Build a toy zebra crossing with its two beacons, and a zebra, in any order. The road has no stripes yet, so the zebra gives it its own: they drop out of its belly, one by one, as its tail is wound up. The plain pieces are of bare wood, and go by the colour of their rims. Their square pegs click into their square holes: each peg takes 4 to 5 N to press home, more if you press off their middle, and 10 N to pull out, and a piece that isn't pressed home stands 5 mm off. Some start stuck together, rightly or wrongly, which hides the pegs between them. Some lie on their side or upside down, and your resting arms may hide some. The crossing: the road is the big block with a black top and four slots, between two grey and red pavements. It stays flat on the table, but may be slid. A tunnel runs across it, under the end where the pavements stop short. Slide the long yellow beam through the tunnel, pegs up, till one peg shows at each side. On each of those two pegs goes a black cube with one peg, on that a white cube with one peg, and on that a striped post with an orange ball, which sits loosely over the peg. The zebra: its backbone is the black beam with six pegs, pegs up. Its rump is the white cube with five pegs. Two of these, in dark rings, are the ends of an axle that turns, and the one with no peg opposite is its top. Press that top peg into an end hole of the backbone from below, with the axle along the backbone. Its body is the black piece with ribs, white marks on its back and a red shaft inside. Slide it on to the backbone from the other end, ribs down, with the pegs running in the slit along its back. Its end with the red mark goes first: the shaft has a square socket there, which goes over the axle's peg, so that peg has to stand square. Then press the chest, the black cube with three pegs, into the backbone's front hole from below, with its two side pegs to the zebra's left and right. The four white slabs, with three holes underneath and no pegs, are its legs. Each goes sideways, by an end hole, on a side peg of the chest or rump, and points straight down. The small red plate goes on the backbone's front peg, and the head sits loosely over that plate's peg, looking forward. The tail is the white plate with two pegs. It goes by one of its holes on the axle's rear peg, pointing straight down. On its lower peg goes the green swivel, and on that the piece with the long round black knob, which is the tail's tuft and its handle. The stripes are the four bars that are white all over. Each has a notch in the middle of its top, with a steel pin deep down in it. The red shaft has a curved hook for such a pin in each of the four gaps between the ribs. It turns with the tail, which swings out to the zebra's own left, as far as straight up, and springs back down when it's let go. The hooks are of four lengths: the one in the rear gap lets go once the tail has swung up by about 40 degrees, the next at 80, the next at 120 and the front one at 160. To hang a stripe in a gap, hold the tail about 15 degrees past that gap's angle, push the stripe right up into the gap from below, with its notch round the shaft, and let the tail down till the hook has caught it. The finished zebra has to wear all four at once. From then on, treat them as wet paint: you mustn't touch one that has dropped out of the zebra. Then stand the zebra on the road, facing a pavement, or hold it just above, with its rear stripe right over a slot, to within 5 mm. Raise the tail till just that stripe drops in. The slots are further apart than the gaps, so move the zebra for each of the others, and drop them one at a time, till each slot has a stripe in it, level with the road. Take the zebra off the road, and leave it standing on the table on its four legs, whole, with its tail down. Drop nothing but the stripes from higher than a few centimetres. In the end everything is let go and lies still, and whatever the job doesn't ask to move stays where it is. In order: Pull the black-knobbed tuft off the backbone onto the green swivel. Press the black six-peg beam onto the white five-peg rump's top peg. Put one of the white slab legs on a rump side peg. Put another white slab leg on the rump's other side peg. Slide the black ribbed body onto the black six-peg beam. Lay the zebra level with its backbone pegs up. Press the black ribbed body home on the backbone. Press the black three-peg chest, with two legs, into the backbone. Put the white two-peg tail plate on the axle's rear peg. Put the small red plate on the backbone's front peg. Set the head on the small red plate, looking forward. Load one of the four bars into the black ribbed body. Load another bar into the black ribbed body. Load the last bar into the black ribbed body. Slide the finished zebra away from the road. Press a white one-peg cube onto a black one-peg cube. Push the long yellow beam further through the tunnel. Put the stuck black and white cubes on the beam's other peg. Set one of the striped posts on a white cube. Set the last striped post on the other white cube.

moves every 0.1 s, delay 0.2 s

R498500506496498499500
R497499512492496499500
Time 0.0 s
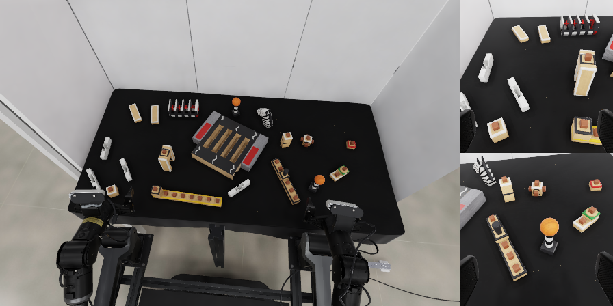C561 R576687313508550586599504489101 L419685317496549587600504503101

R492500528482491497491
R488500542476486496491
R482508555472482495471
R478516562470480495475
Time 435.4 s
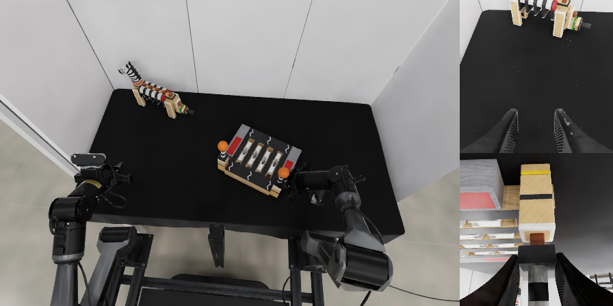C561 R548709338442576530453499412030 L421674332500562579600500500030

R500503499
R500502499
R500502499
R500501498
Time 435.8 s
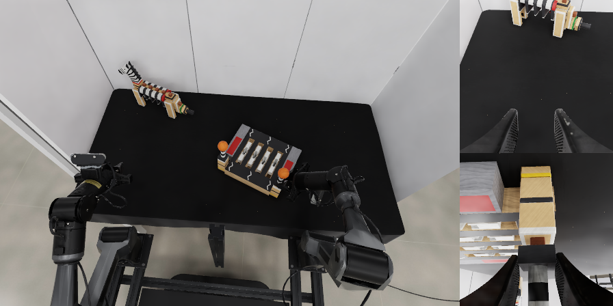C561 R548709338442576530453499412030 L421674332500562579600500500030

R500501498
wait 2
R500502498
R500503498
R500505497499499499490
R500508496
R500510495497500499490
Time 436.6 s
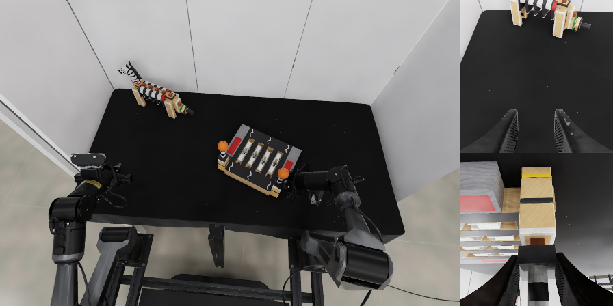C561 R548709338442576530454500411030 L421674332500562579600500500030

R501512495497500499490
R500513494496500498490
R500512493495499497490
R501512493493499497490
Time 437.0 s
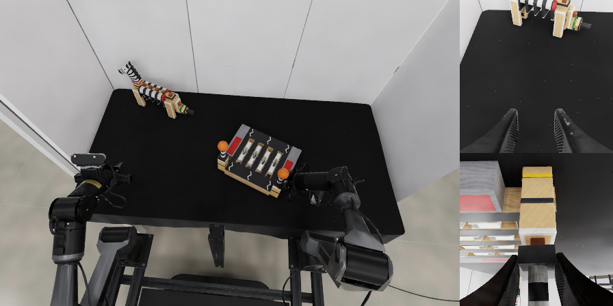C561 R548709338443576531454501411030 L421674332500562579600500500030

R501512493492500498490
R501512493493499501490
R502512493494499503490
R502512494496499504490
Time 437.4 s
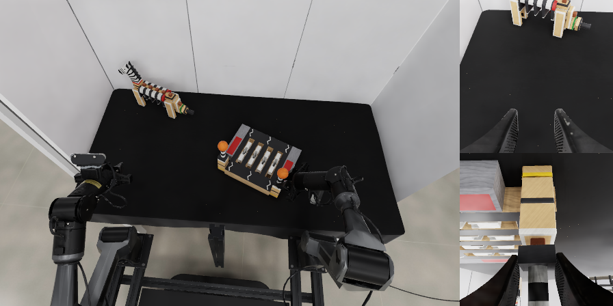C561 R548709338443577530454500411030 L421674332500562579600500500030

R502512493498499503490
R501512493500500501490
R501512493501500498490
R501512494500500495490
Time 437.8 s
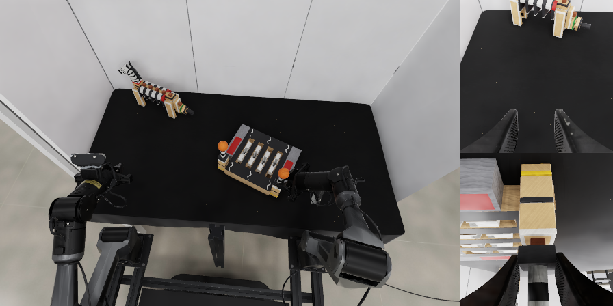C561 R548709338439573530455499411030 L421674332500562579600500500030

R501511494499500493490
R501511494496500494490
R502512493494500496490
R502511494493499498490
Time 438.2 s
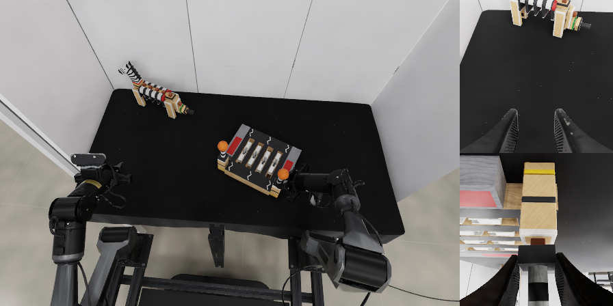C561 R547709338442574533454504411030 L421674332500562579600500500030

R501510495494499499490
R501508496495499499490
R501506498496500500490
R501505498497500500490
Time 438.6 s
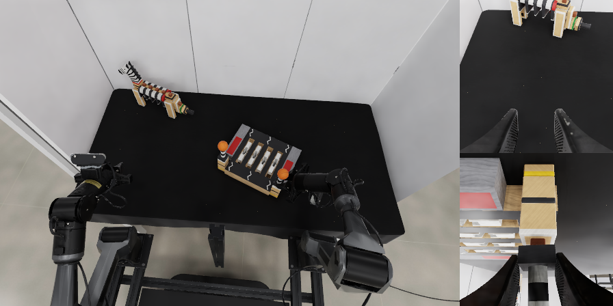C561 R548709338442575533454503411030 L421674332500562579600500500030

R501505499
R501505499497500499490
R501505499497500499490
R502505499497500499490
R501505499
R501505499
R501505499
R501505499
R501505499
R501505498
R501505499
R501505499
R501505499
R501505499
R501505498
R502505498
R502506498497500499490
R501507497496500499490
R502509496496500499490
R502511494495500499490
R502513493494500499490
R502516491493500498490
R502516491491499499490
R502517490490499501490
R502516490491499503490
R502516490493499503490
R501515491496499502490
R501516490499500500490
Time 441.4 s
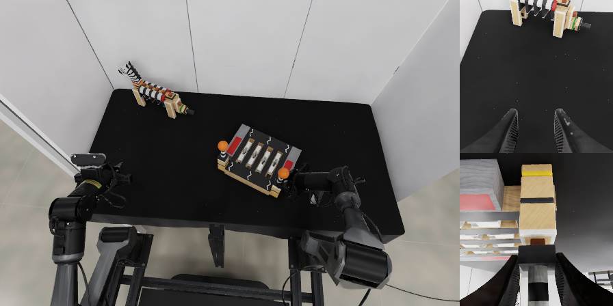C561 R548709338440574530454499411030 L421674332500562579600500500030

R501516490499500497490
R502516491499500494490
R502516491497500492490
R502516492495500491490
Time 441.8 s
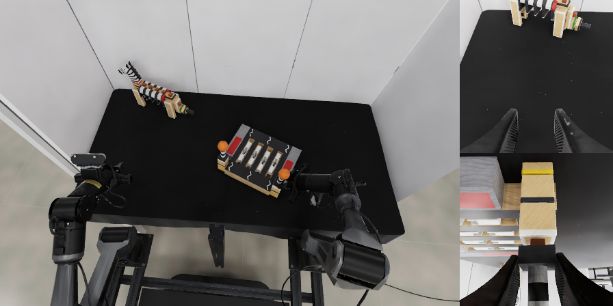C561 R548709338439572533454502411030 L421674332500562579600500500030

R502515492493500491490
R502515492490499492490
R502514491488499495490
R502508495490499498490
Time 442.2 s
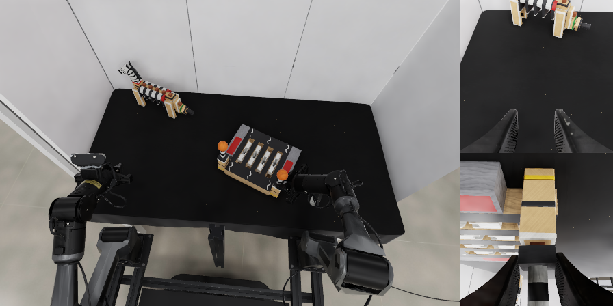C561 R548712337445577532453503412030 L421674332500562579600500500030

R503508493492499500490
R502508492493498502490
R501507492496498502490
R501507492498498502490
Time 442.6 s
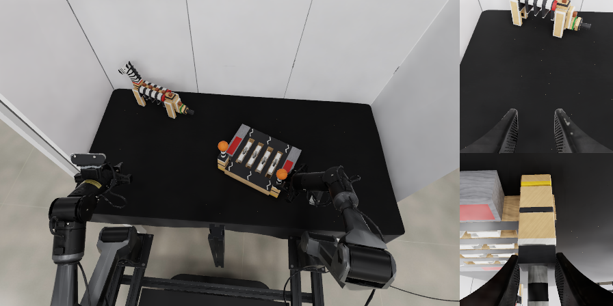C561 R548712338445578529452499412030 L421674332500562579600500500030

R500505494499498501490
R500503495500499501490
R500501496
R500500498499500501490
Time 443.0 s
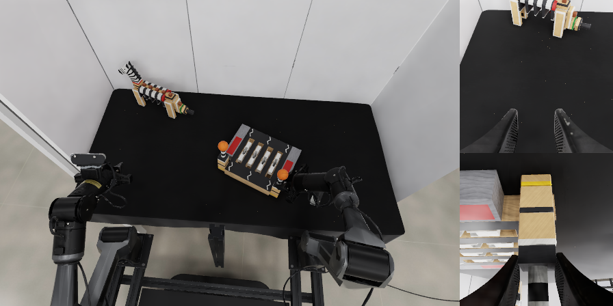C561 R548712338444577529454500411030 L421674332500562579600500500030

R500500498
R500500498
R499501498
R499501498
R500501498
R499501498
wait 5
R500500499500499500516
R500500499500499500516
R500500499500500500514
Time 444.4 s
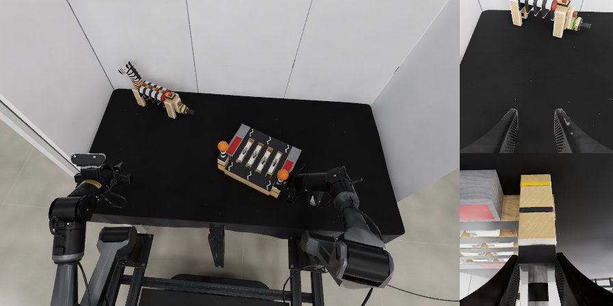C561 R548712337443577529454499411031 L421674332500562579600500500030

R502500502
R502500503
R502499503
R502499503
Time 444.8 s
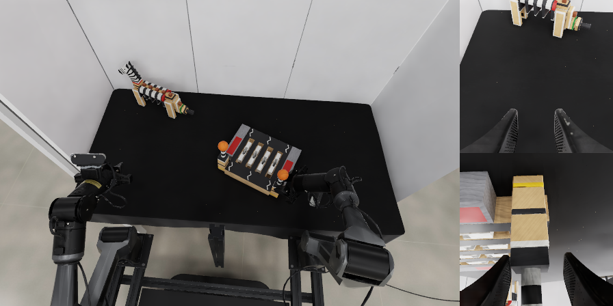C561 R547712336442577527454497411044 L421674332500562579600500500030

R502499502
R502499502
R506493499
R509488497
R514479495504496496500
R517473494507492493500
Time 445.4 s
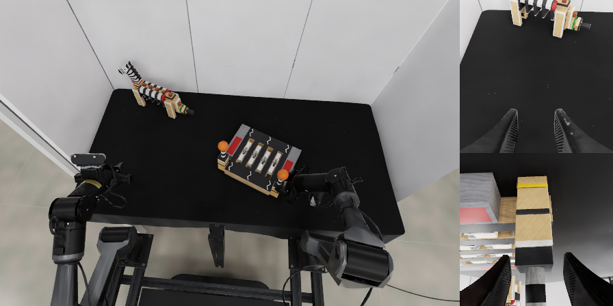C561 R549711336443577529453498412044 L421674332500562579600500500030

R517471495514484486500
R516473496518478480500
R514476497522472474500
R513479497524469471500
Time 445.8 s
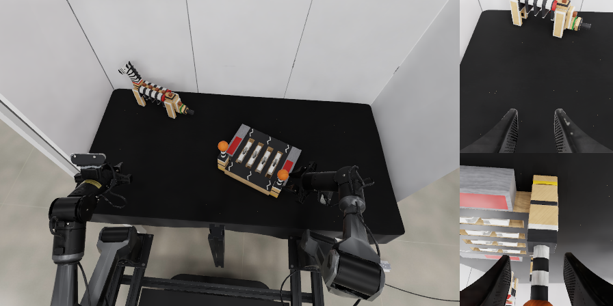C561 R555703336449580532464515408045 L421674332500562579600500500030

R512479496524467470500
R513479497524467469500
R513478497524467468500
R514477498524467467500
